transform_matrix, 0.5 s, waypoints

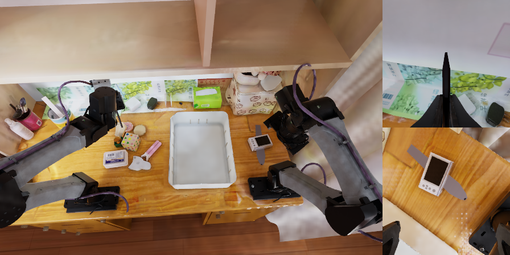R 126 -346 200, 23 -10 -97, -83 -54 -14, 86. L 335 262 242, 93 17 -32, 19 -98 1, 6. Camera -202 -12 858, 50 -3 -86, -6 -100 0
right matrix: 0.507 -0.831 0.228 0.126 -0.836 -0.538 -0.104 -0.346 0.209 -0.138 -0.968 0.200; gripper: 0.086
left matrix: 0.309 0.188 0.932 0.335 0.072 -0.982 0.174 0.262 0.948 0.014 -0.317 0.242; gripper: 0.006

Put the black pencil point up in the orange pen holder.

right matrix: 0.191 -0.981 0.040 0.188 -0.959 -0.195 -0.206 -0.335 0.209 0.000 -0.978 0.078; gripper: 0.085
left matrix: -0.134 0.455 0.880 0.336 0.039 -0.885 0.464 0.409 0.990 0.096 0.101 0.311; gripper: 0.001
